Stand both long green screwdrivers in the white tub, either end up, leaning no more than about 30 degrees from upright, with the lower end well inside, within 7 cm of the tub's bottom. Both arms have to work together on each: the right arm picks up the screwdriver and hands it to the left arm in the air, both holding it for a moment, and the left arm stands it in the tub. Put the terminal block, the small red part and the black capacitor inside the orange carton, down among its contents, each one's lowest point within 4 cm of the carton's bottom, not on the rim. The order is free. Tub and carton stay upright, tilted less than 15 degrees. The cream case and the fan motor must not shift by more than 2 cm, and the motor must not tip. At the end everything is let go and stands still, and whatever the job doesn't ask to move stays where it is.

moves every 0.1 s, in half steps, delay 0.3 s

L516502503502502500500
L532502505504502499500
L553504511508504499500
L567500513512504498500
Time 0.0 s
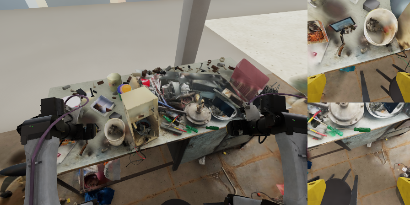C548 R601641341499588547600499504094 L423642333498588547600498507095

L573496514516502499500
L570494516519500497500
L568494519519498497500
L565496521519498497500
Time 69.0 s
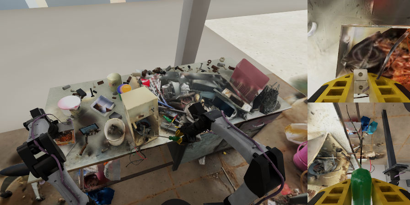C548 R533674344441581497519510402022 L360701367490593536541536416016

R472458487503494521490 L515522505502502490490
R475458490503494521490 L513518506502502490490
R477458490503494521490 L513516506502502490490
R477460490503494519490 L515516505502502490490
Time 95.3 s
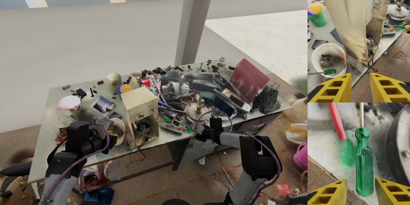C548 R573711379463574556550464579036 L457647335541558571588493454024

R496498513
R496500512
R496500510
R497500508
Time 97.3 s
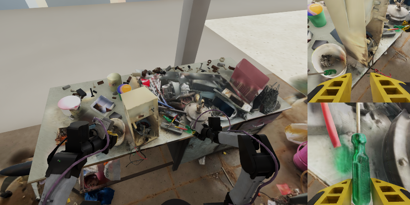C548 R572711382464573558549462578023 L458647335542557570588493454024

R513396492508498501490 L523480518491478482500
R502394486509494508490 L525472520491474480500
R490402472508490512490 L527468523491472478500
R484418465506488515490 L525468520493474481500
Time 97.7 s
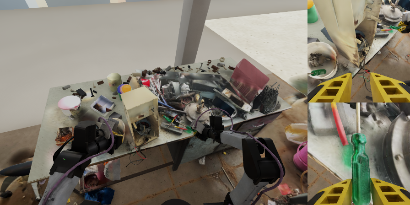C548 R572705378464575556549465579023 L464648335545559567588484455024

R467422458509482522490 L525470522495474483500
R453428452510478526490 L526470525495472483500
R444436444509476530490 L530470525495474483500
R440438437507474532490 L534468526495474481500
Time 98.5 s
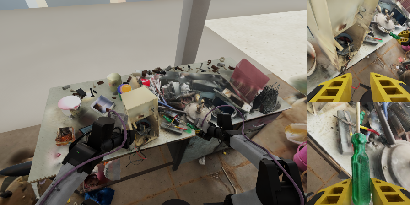C548 R566686368449566555546467582023 L478645337546559566588464470024

R434432436510474536490 L546466528493474481500
R432430436512474537490 L545464524493472479506
R432426436512474537490 L542464517493470479506
R435426440512474537490 L541462511493470479500
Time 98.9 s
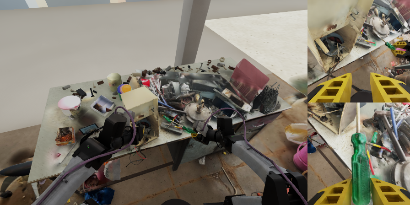C548 R556678357433556549541473587023 L489642339547559566586454479024

R435424440512472537490 L535460500491470478500
R438424437512472537490 L528462490490470478500
R440426437512474537490 L519466483489470480500
R440424435514474537490 L512470476487470482500
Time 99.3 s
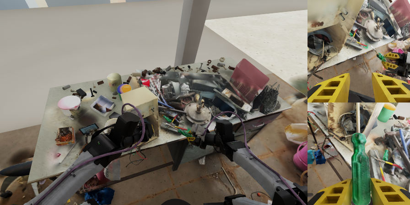C548 R548672349423546544536475590023 L497639339548558566583446487029

R440422435514474537490 L507474471485470483500
R443424440514474535490 L503478470484470485500
R462436459514482527490 L508488479485470483500
R482452477511488518490 L516498489485470483500
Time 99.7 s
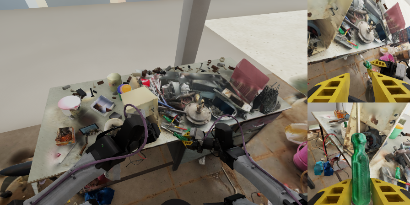C548 R538665340413533536530478593023 L504633334549555567576436497029

R494466489510494512490 L515512509489474490500
R496474489511494510490 L512516524492478497500
R498476489511494508490 L505514533498482500500
R498478488511494508490 L499502530502486498500
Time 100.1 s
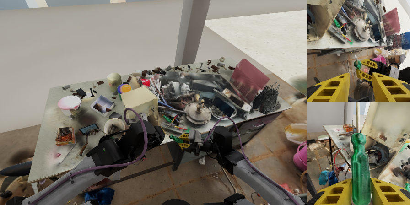C548 R533659335408524530526480594023 L508632328549555567569428508029

R498478489509494506490 L497496528504490499500
R499486494507496505490 L497498528504490499500
R498494498 L499504528504490501500
L499510530502490502500
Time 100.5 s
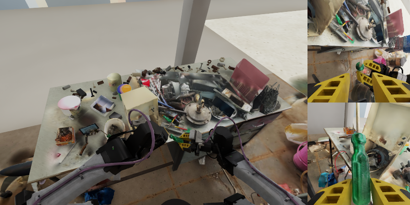C548 R532657334407520529525477594023 L511634330548557567568428513029

L499514532501492504500
L497514530501492504500
R502504502 L496510526501492504500
R502504500 L495508519502494502500
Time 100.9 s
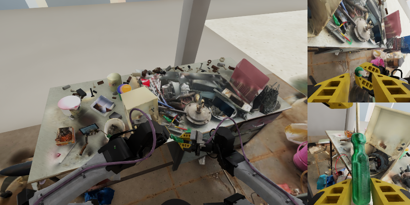C548 R532655334406518529524476594023 L512635332548556568567427513029

L491508517501494504500
L491508517501494504500
L489508514501494504500
L489508514501494504500
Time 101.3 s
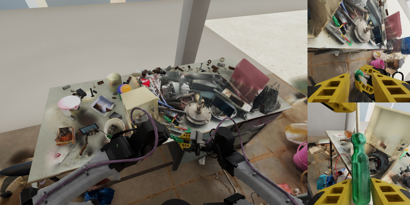C548 R532656334406518529524476594023 L513635333548556568567427513029

L492508513501494504500
L494508509501496504500
L495506507
L495502505
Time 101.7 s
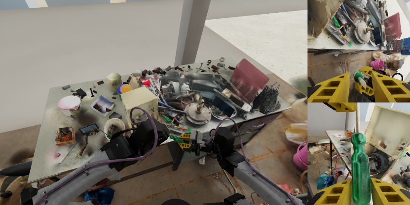C548 R532656334406518529524476594023 L513635334547556569567427514029

hold
hold
hold
hold
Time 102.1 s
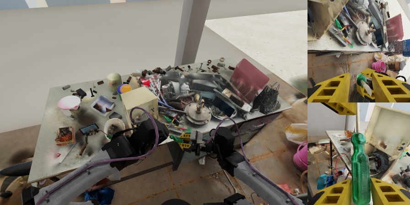C548 R532656334406518529524476594023 L512636335545556570568428515029

hold
L505494497500500500471
L509490495500500500471
L509490495500500500488
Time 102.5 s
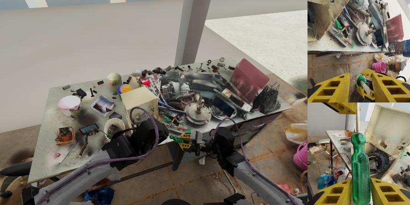C548 R532656334406518528524476594023 L512636335545556570568428515029

L505492497
L505492497
L505492497
L503490496
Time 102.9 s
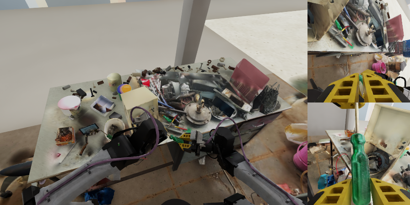C548 R532656334406519529524477594023 L512636336544556570568428515005

L503490496
L503492496
L503492496
L503494496
L503494496
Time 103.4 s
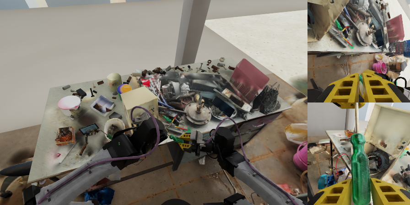C548 R532656334406519529524477594023 L512636336544556570568429515005

L502496498
L502496498
L502496498
L502496498
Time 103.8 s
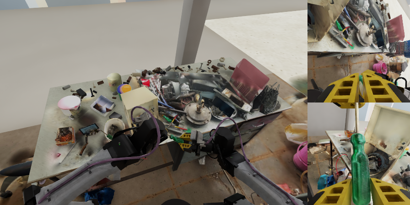C548 R532656334406518529524477594023 L512636335543556570569429515005

L502496498
L502496498
L502496498
L502496498
L502496498
hold
L502496498
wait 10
R500500502498500500521
R500500500498500500521
R500500500498500500517
R498496498 L495504503
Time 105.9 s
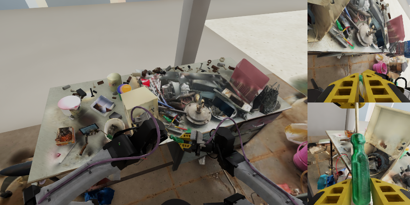C548 R532656334406518529524476594025 L512636335543557570568429515005

R498496498 L493508503
R498496498 L493508503
R509494493 L471496503501500508497
R520492491 L449484504500500510497
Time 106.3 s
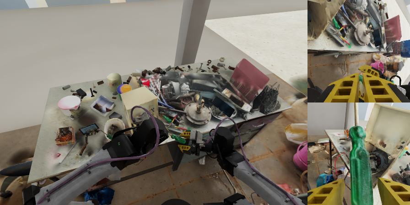C548 R532656334406519529524476594043 L513634335545555570566427515005

R530488491498500500500 L422490505501498518497
R536486490498502500500 L403498508502498525497
R537486488 L398512505503498531497
R522492488 L427524500500502526497
R521492493494500499500 L428540492497502532497
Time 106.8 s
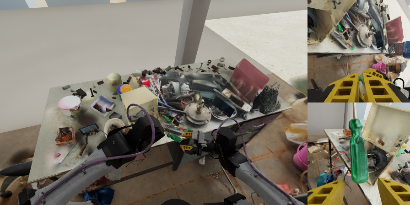C548 R535656334407520531526477594043 L507632336543556571568429515005

R521492497490504498500 L423550487494502537497
R528488503488510496500 L407554486495498542497
R520490499492508499500 L425542487494498534497
R520494503490508496500 L421540485496498536497
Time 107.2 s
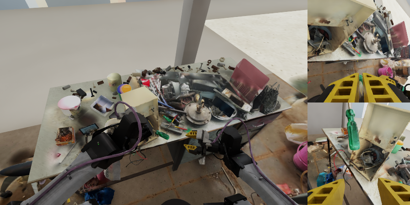C548 R540655334408521533529478593043 L495631337536557574574435514005

R523498508488512496500 L415542488498498538497
R528496515487516496500 L399548485497496544497
R532496517485520493500 L392548492498494548497
R531496519485520493500 L394546503498494550497
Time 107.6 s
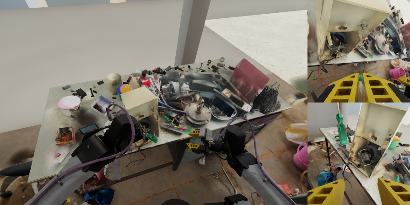C548 R543653335410524537533482593043 L484635336527561574583445514005

R528496517485518495500 L410546507496496546497
R530498517485520495500 L419550525496496548497
R530502517481520495500 L425550538496498548497
R530500517483520495500 L434544544499496544497
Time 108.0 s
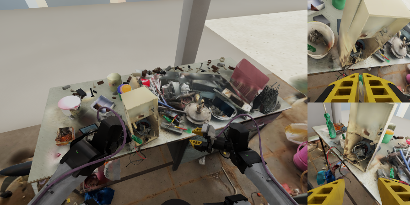C548 R547652338414528543540485590043 L470637336515562577589458516005

R529500519483520495500 L443540559499498544497
R528504517480520497500 L452540571499498542497
R529506519480520497500 L450540581501496543497
R531504519480522497500 L450552579501496543497
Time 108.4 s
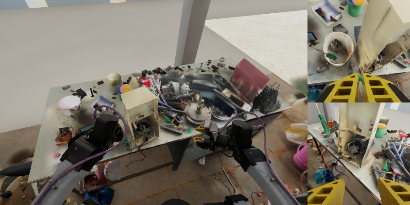C548 R551650341419533549548489587043 L460642341501564577595476519005

R535500522481524495500 L453558573501496541497
R530500517483520495500 L462552557501496533497
R533500520481522495500 L473558538502498525497
R535504522479526494500 L482566521501498516497
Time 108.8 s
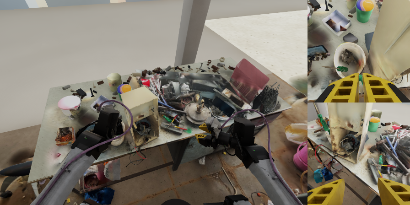C548 R555650344425539553556493583043 L454648352489563577598493520005

R540502525477528494500 L487580508500496512497
R542502525477530494500 L490582500501496508497
R543502523476530496500 L492574499501496506497
R537504520478526496500 L492562499503496505497
